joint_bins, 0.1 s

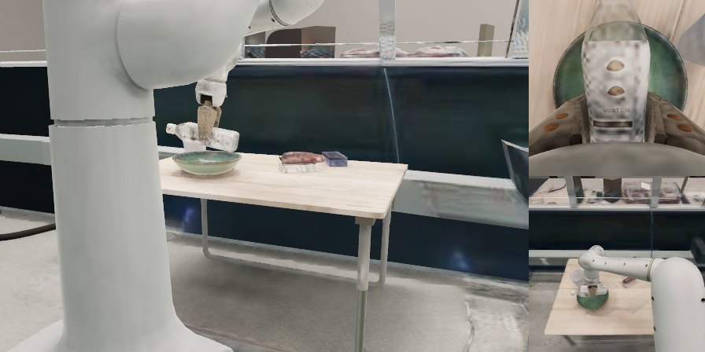R joints 1 51 62 74 -35 70 -42, 576 123 114, -3 18 -98, 98 22 1, 64. Camera -550 -470 268, 92 34 -21, 34 -94 0

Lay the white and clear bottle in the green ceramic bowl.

129 130 127 128 126 126 128 38
